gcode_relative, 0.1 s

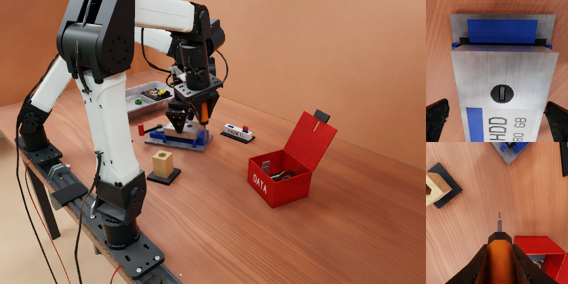R 307 -151 184, 20 7 -98, 96 -22 18, 24. L 390 25 69, 2 -1 -100, -88 -48 -1, 90. Camera -183 -695 521, 60 62 -50, 72 -70 0

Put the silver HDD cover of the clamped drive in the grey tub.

T1 G91 G1 X0.0 Y0.0 Z0.0 A0.0 B0.0 C0.0 S0.0
T2 G91 G1 X0.3 Y-0.3 Z-1.0 A0.0 B0.0 C0.0 S91.0
